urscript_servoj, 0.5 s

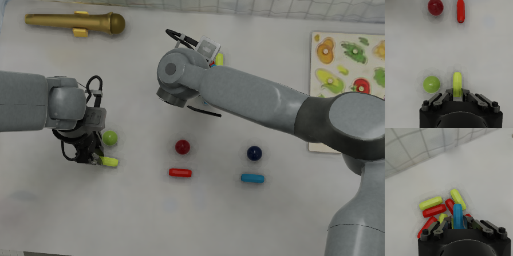R joints 12 78 -78 71 151 9 66, 557 -16 28, 32 -14 -94, -40 -91 0, 26. L joints -41 -58 128 -96 -61 15 25, 337 212 20, -17 -18 -97, -99 1 17, 19. Camera 118 -16 1331, 23 2 -97, 9 -100 0
servoj([0.2059, 1.3622, -1.3634, 1.2401, 2.6295, 0.1630, 1.1580]) # right
rq_move(181) # right
servoj([-0.7081, -1.0202, 2.2396, -1.6796, -1.0579, 0.2545, 0.4393]) # left
rq_move(202) # left

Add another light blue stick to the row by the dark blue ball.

servoj([0.2134, 1.3290, -1.2991, 1.2983, 2.5933, 0.1502, 1.2315]) # right
rq_move(255) # right
servoj([-0.7558, -1.0121, 2.2418, -1.7084, -1.0627, 0.2669, 0.4588]) # left
rq_move(158) # left
